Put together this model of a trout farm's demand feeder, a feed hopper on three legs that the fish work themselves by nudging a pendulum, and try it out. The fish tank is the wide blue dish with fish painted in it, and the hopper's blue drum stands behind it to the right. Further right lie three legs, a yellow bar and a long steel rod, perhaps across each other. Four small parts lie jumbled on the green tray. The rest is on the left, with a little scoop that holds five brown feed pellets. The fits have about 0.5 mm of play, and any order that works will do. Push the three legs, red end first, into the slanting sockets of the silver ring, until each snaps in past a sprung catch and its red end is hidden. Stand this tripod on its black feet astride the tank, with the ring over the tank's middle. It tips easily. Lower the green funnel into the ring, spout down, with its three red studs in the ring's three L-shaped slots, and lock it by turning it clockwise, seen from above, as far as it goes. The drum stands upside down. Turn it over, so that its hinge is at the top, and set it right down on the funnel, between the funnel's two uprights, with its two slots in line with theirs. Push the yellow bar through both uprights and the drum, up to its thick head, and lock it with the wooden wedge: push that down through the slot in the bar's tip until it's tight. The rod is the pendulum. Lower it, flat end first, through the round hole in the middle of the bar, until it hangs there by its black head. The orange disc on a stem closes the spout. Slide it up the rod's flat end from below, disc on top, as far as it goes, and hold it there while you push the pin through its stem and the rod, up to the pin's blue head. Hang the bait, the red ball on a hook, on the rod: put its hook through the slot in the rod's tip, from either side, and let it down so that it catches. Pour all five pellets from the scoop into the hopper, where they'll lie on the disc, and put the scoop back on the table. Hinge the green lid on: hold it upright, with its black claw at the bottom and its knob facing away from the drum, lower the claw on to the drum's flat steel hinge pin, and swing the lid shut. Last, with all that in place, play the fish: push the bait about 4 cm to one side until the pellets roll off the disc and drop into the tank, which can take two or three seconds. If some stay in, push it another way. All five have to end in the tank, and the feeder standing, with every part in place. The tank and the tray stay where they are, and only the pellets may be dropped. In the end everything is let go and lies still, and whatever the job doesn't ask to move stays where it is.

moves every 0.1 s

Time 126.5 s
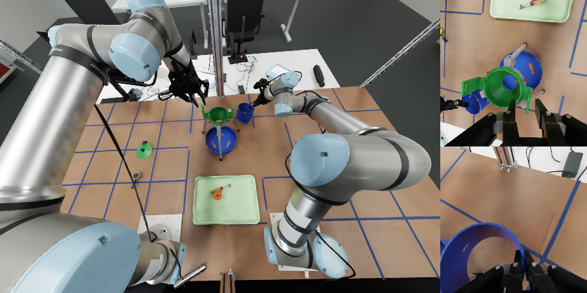C567 R542673396460588527584524549006 L472607344524597499405523477030

R514395436458533530495 L515446454486450446500
R508393431455533529495 L517448451482449444500
R503392428453534529495 L519450449480450442500
R496392426451533527495 L520451447478454442500
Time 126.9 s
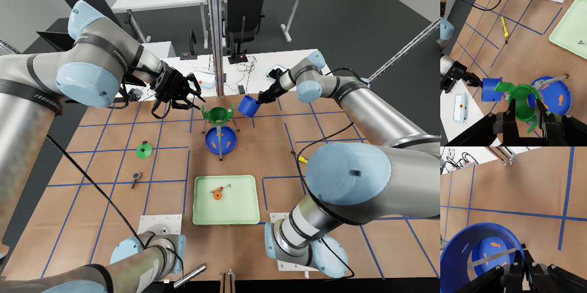C567 R544649380444582507582556510006 L476595332564576507443554438030

R490393424450532526495 L520451446477458442500
R482395423448531524495 L517457451479467449500
R475397422447530523495 L514463457482474457500
R467401422446528522495 L509474469488483470500
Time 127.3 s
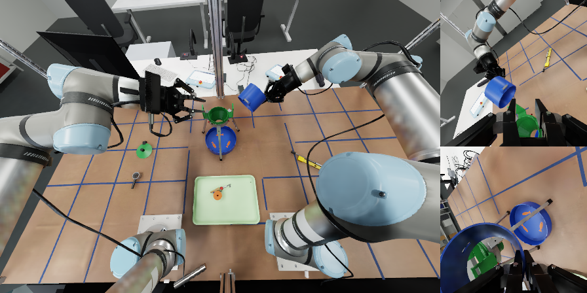C567 R542628364429571493569565469006 L480585322586548519486557419030

R460404422445527521495 L506483480492490481500
R451410422443525520495 L503490488496495489500
R443414423442523519495 L502494494498498494500
R435422425442520518495 L501496497499499497500
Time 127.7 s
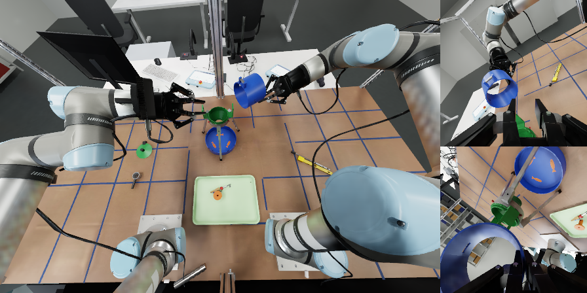C567 R532606345416550481547550427006 L482582318590535524502553415030

R429429428442517518495 L500497498
R433442438449513516495 L500498499
R439454447455510513495
R455468463468507509495
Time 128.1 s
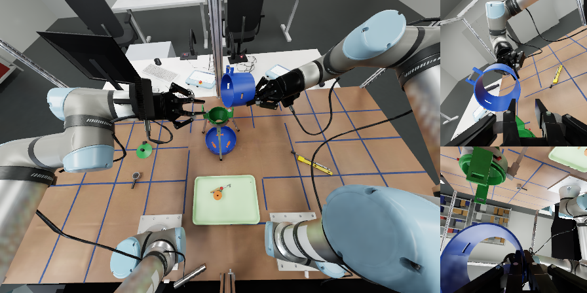C567 R514589327407525474530513405006 L482581317591534524503552415030

R470479475478505506495
R482487485488503503495
R490492491494502502495
R495495495497501501495
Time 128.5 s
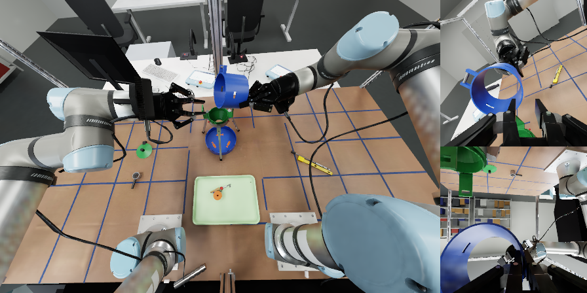C567 R508586322405518474526500404006 L482581317591534524503552415030

R497496497
R499497498
R499497498
R500497498
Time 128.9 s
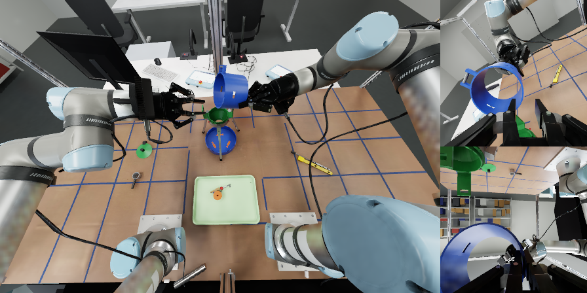C567 R508585322405517474526499403006 L482581317591534524503552415030

R500498499
hold
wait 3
L503501500
L506502501
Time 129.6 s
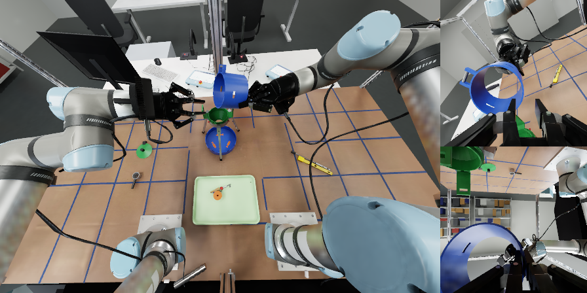C567 R508585322405517474526500403006 L482581317591534524503552415030

L514504503
L521507505
L528509507501500500500
L533511509
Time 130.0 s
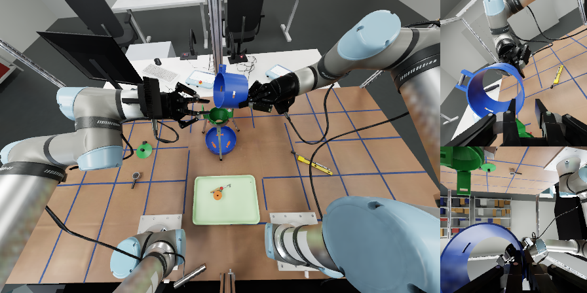C567 R508585322405517474526500403006 L486582318591534524503553415030

L535512509
L536513509
L533513508
L529512507
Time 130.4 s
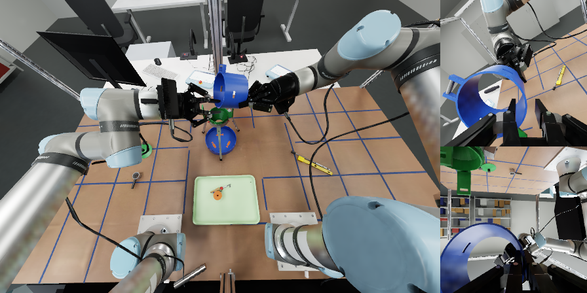C567 R508585322405518474526500403006 L494584320591534524503553415030

L522509505
L515507504
L509505502500500500470
L505503501500500500470
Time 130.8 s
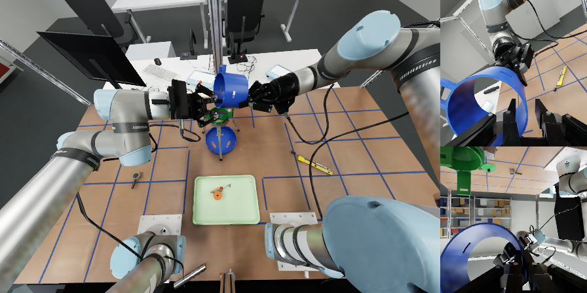C567 R508585322405517474526500403006 L499586322591534524503553415029

L503502501500500500470
L501502501
L500501500500500500485
L500501500500500500494
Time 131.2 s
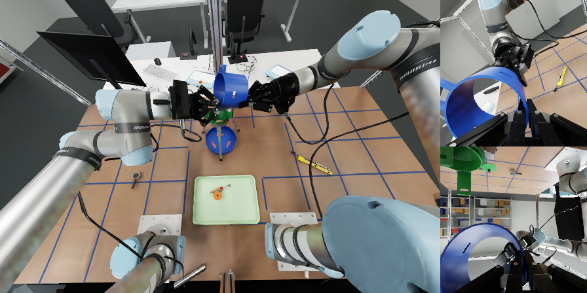C567 R508585322405517474526500403006 L499587322591534524503554416005

L500501500500500500494
L500501500500500500494
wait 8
R499500499500500500528
R499500499500500500528
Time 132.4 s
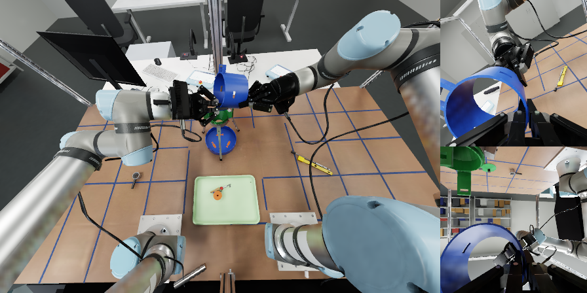C567 R508585322405518474526500403006 L499587322591534524503554416005

R499500499500500500528
R499500500500500500528
R500499500500500500514
hold
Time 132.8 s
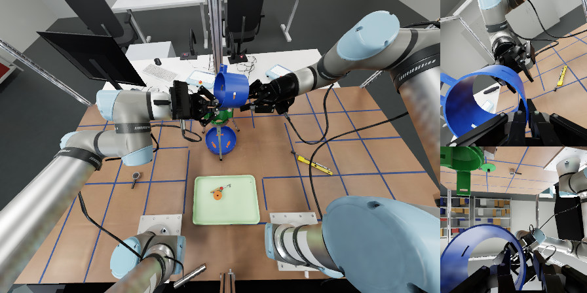C567 R508585322405517474526500403034 L499587322591534524503553416005

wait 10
R504502501
R507504502
R518509504
R528513506500500499500
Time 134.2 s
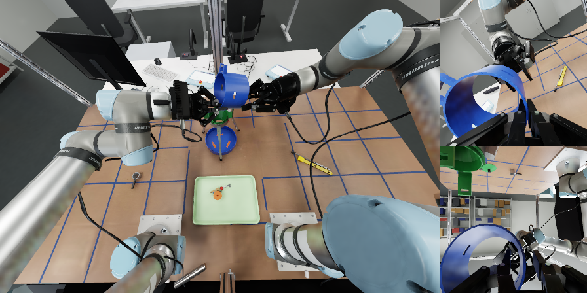C567 R510585322405518474526500403034 L499587322591534524503553415005

R541528507498499494500 L500500501500501501495
R551540507496499488500 L500501502
R559560504492498478513 L499504506504505506495
R565576501489498469513 L499507510508509511495
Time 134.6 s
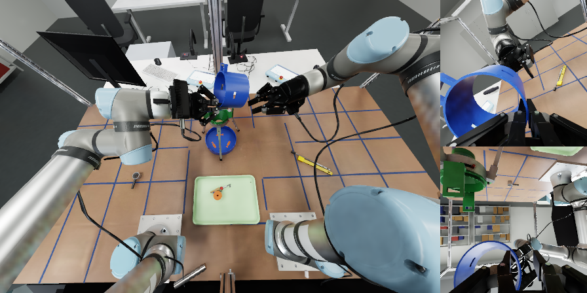C567 R521594324407525473527495404034 L499587322591535523500555416005

R569589498487499461513 L497510515516516518495
R571597496487501455512 L496512518522523525495
R574601495487503451500 L492511519526529529495
R576603495488506449500 L489510517529534532495
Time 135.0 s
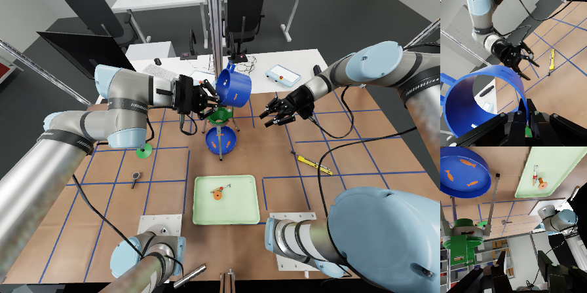C567 R537616323421553468522476406047 L498589327586549516476565428005

R578603495490508447500 L486507514530538532495
R579602494492510447500 L483505512531541532495
R580601493494513447500 L481503510530544531495
R581599492497515448500 L479502509529545530495
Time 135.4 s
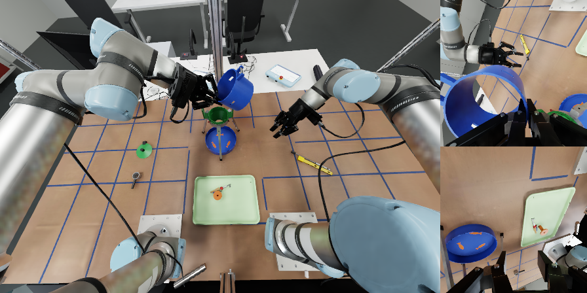C567 R556641321449580468502463407047 L495590330573568504439568460005

R582597490500516449500 L478502510528547529495
R583595489503517451500 L477502511527548529495
R585593487506518453500 L477503514526549528495
R585592485508519455500 L478505517524549528495
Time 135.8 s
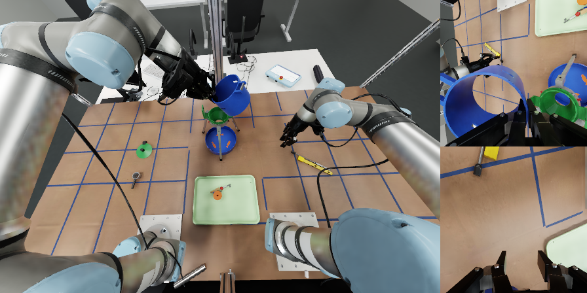C567 R576665319481595474475470408047 L489590333554584497416554504004

R584589483510519459500 L479509522523550528495
R583586482512518462500 L481512526521551528495
R572573482511516468500 L483518533519552528495
R561562483510513474500 L486522539517552528495
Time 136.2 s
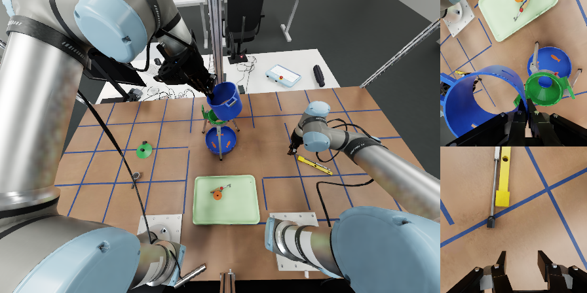C567 R596685316510598484455490411047 L485592339531595495417529548004

R543544487507509482500 L489528546514550527495
R528529490505506488500 L492533550512547526495
R516517494503503493500 L495538549509539522495
R508510496501502496500 L497541547507531518495
